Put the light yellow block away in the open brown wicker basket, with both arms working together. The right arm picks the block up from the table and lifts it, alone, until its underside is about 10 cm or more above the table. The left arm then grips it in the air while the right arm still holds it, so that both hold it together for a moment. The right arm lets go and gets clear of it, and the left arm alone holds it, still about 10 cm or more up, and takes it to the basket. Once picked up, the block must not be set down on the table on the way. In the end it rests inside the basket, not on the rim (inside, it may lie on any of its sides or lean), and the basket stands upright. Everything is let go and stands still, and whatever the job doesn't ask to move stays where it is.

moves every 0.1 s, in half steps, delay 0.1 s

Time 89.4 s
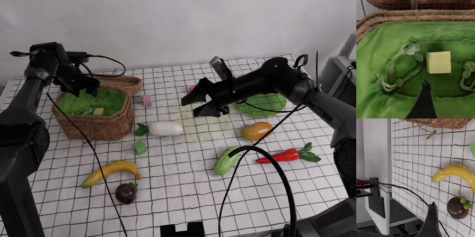C549 R500617357415553505553584509057 L414640397504593536600500490057

L500494500
L500494500
hold
hold
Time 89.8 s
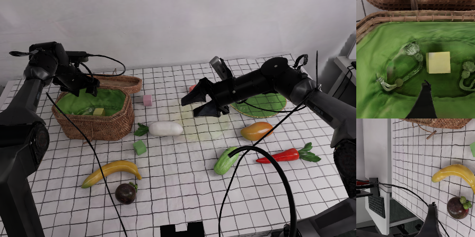C549 R500617357415553505553584509057 L414639397504593536600500491057

hold
hold
hold
hold
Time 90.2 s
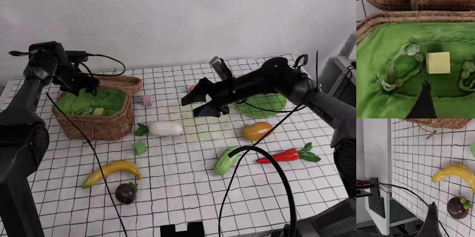C549 R500617357415553505553584509057 L414639397504593536600500491057

hold
hold
hold
hold
